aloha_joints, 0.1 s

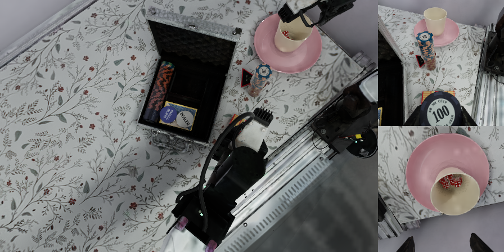R joints -6 84 78 -85 2 -82, 235 -433 185, -3 -4 -100, 97 -25 -2, 58. L joints -78 105 72 1 -6 -6, 122 -115 177, 27 -80 -53, -94 -33 2, 39. Camera 107 62 767, 18 -14 -97, -65 -76 -1
[-1.357, 1.834, 1.257, 0.009, -0.098, -0.107, 0.41, -0.099, 1.473, 1.355, -1.490, 0.040, -1.435, 0.61]

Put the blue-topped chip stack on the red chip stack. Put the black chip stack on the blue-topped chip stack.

[-1.348, 1.968, 1.453, -0.022, -0.192, -0.122, 0.30, -0.135, 1.480, 1.389, -1.499, 0.001, -1.401, 0.62]
